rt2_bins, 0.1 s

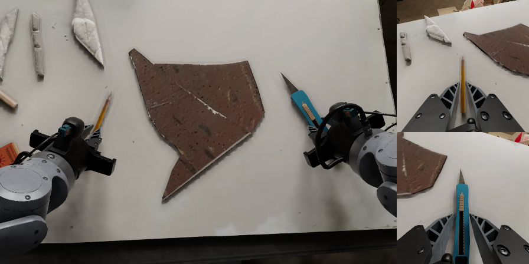R 321 -222 14, 46 26 -85, 50 -87 0, 27. L 306 176 11, 58 -21 -79, -34 -94 0, 12. Camera 152 -2 854, 18 -1 -98, 0 -100 1

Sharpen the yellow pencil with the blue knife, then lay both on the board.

0 128 128 128 128 129 128 111 128 128 128 128 128 128 170
